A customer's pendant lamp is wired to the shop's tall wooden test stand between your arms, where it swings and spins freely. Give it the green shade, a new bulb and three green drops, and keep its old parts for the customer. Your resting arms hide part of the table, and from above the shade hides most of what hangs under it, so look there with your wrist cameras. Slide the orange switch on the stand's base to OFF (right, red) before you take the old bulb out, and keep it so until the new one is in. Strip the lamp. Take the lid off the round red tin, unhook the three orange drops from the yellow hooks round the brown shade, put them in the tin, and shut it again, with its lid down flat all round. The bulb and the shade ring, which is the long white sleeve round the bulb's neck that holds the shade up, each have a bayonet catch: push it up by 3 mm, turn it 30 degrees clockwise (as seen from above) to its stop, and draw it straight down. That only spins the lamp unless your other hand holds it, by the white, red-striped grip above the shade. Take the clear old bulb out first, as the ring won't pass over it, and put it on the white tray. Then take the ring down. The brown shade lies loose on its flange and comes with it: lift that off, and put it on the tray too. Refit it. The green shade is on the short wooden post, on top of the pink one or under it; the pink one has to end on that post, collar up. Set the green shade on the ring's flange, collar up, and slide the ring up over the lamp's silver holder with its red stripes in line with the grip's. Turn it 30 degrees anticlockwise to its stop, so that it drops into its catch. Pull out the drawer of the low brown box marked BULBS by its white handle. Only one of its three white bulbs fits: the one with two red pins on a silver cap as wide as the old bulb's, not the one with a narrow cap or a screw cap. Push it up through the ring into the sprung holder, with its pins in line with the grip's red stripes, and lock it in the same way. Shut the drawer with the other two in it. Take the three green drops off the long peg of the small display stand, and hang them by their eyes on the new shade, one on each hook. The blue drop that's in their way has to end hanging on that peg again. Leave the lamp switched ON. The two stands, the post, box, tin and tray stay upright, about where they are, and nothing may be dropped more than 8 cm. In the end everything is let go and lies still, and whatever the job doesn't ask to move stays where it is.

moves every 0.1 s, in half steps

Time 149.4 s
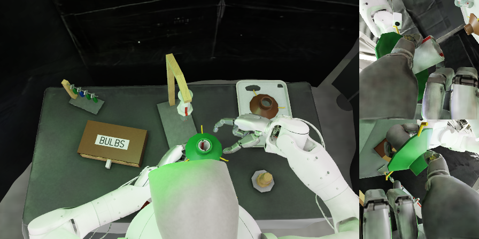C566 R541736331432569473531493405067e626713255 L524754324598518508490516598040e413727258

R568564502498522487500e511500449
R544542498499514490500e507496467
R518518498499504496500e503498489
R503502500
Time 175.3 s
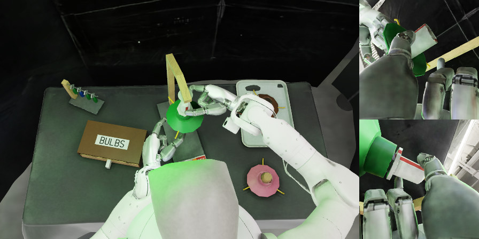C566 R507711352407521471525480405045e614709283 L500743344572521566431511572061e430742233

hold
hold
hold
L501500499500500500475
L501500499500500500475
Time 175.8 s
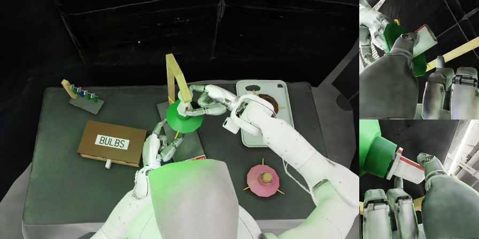C566 R507711352407521471525480405045e614709283 L500743344572521566431511572043e430742233

L501500499500500500492
hold
hold
hold
L501500499500502500500e494498503
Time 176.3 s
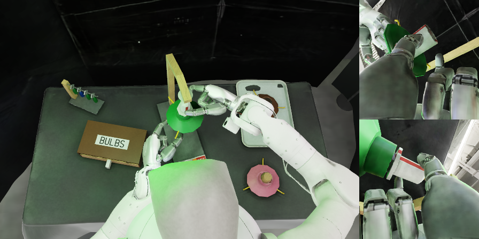C566 R507711352407521471525480405045e614709283 L501743344573521566432511572037e429742234

L503498497504508504500e482492510
L504496496511514511500e463482520
L503500491516518515500e448472530
L496504490519522521500e434460536
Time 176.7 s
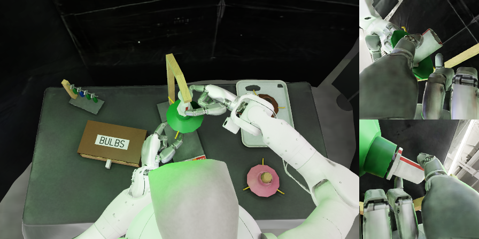C566 R507711352407521471525480405045e614709283 L501743342578522559440498580037e421737238

L483508489520524525500e425446539
L466514489521524530500e420432539
L442518490520524534500e417416536
L418518492519522535500e418402529
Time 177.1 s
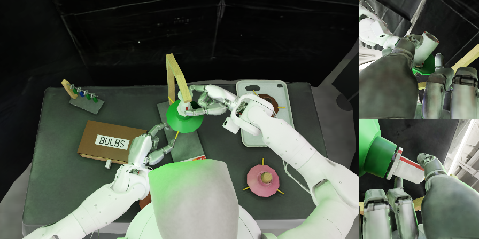C566 R507711352407521471525480405045e614709283 L493746340582531548458474587037e404722245

L395516495519516538500e425392519
L371508497519512538500e432384506
L350498498517508539500e443378492
L337486497516502538500e455378478
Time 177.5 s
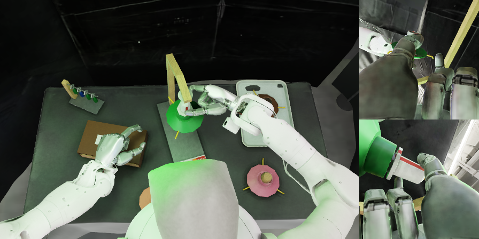C566 R507711352407521471525480405045e614709283 L465747338575547547476454585037e391698246

L332472491514498537500e467384465
L333460484514494534500e478392453
L343454480513490530500e490406448
L354450474512488528500e497418446
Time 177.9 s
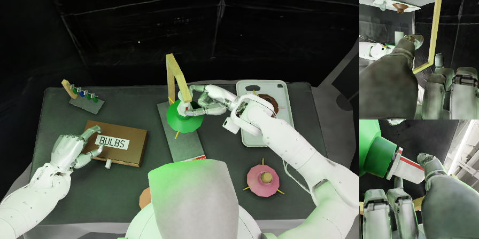C566 R507711352407521471525480405045e614709283 L431739334560558555485441579037e387677237

L375450470511488523500e504432448
L398456470510490518500e507448456
L426466475507492513500e507464465
L456480485503494508500e504480479
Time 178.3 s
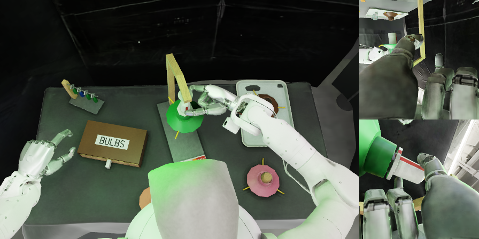C566 R507711352407521471525480405045e614709283 L413731329549561562487435575037e388667229

L483492497e501494493
L496498499
hold
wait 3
L501504501500502497500e500504503
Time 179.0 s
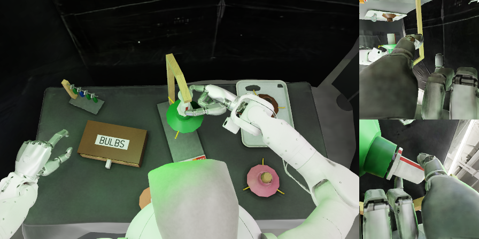C566 R507711352407521471525480405045e614709283 L412731329548562562487435575037e388666228

L513516501499504496500e497514509
L531532500496506496500e496524513
L545544500494510494500e494534520
L564554501494514492500e495542531
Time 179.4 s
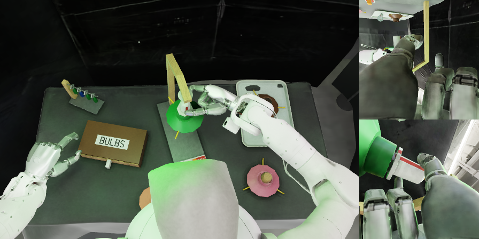C566 R507711352407521471525480405045e614709283 L419739328554561557489438577037e387672232

L581560501493520493500e496546541
L596566497491526494500e499548552
L612570492490530496500e503548562
L620570486490536499500e509542573
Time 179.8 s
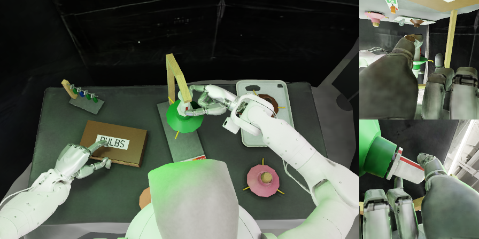C566 R507711352407521471525480405045e614709283 L441754326567563540504444583037e388681243

L622560485493542504500e515532588
L617558475493546510500e523520593
L603558470494550517500e529508596
L583558464496552524500e537496599
